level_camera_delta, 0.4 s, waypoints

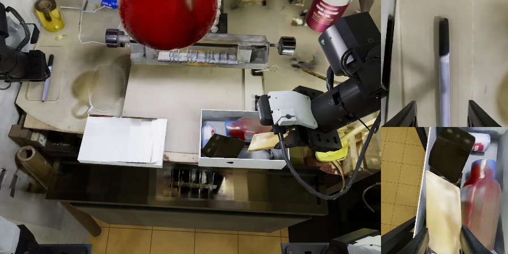R 165 503 202, -48 88 -5, -11 0 99, 27. L -374 649 432, 0 92 38, 100 -1 2, 44. Camera 705, 1 91 40, 100 -1 0

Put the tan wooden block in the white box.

R494533496500506499490 L501532512500501499488
